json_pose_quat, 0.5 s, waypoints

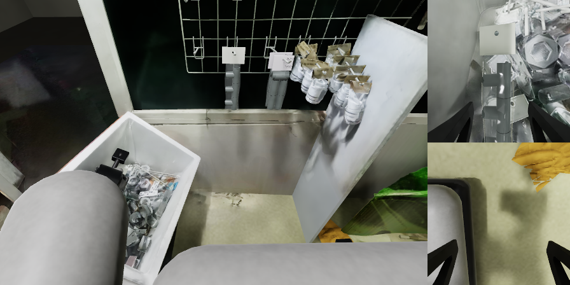R 189 -301 280, 14 -9 -99, 1 -100 9, 89. L 488 436 381, 48 32 -82, -13 -90 -42, 55. Base. Camera 64 64 1012, 70 1 -72, -1 -100 -2
{"right": {"position": [0.189, -0.301, 0.280], "rotation": [0.044, 0.997, 0.008, 0.071], "gripper": 0.089}, "left": {"position": [0.488, 0.436, 0.381], "rotation": [0.196, -0.947, 0.117, -0.227], "gripper": 0.055}, "base": [0.000, 0.000, 0.000]}

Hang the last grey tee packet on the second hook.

{"right": {"position": [0.188, -0.301, 0.280], "rotation": [0.044, 0.997, 0.008, 0.070]}, "left": {"position": [0.520, 0.460, 0.336], "rotation": [0.210, -0.944, 0.114, -0.227], "gripper": 0.056}}
